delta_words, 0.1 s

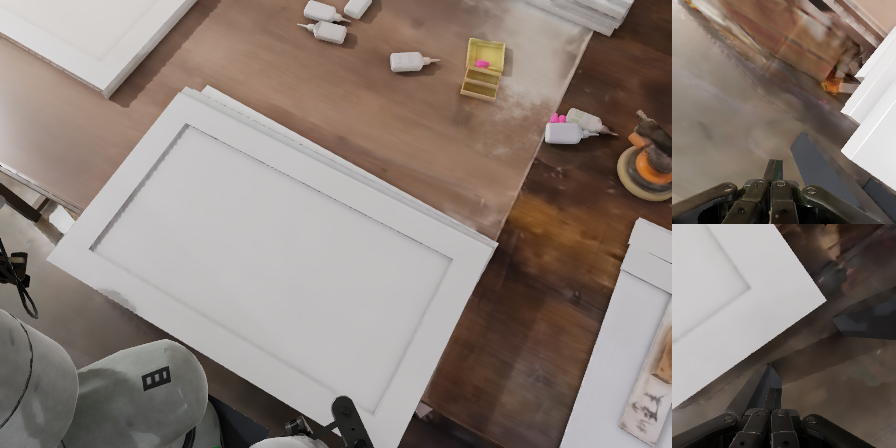R -22 863 -21, 13 99 4, 43 -2 -90, 0. L -540 917 266, 18 98 -1, 98 -18 11, 1. Camera 955, 0 93 37, 100 0 0

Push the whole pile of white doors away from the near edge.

R left 3 down 31 away 1 tipnear 2 ccw 6 tipright 2 L right 41 up 10 near 16 tipaway 3 cw 11 close 1
